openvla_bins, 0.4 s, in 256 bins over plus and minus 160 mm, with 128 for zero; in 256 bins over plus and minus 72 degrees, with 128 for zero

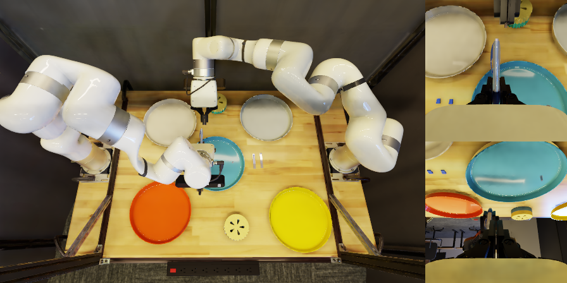R -32 -80 930, 1 95 31, 100 -1 1, 1. L -45 17 942, -1 -28 96, 100 0 1, 10. Camera 1015, 0 -37 -93

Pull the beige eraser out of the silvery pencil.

175 144 142 166 127 129 0 128 128 128 128 128 128 11
